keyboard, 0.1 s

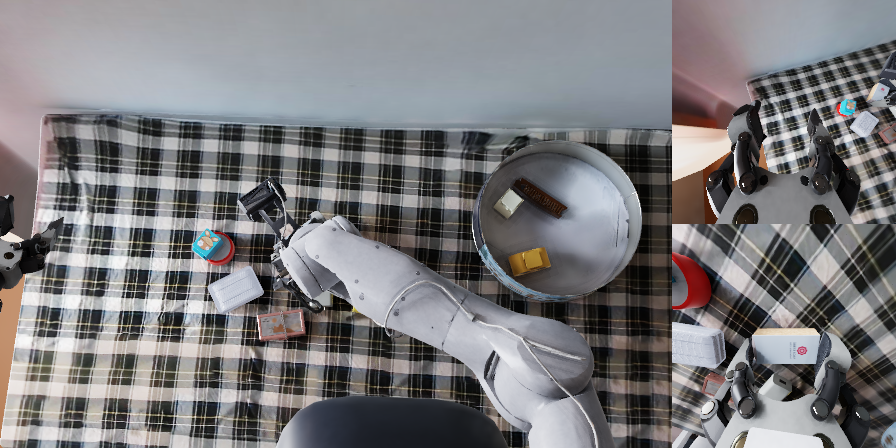R -62 1244 260, -20 94 28, 80 0 60, 85. L -418 1038 254, 28 53 80, 94 1 -33, 60. Camera 1256, 0 97 23, 100 0 0

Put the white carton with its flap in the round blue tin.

R> x41
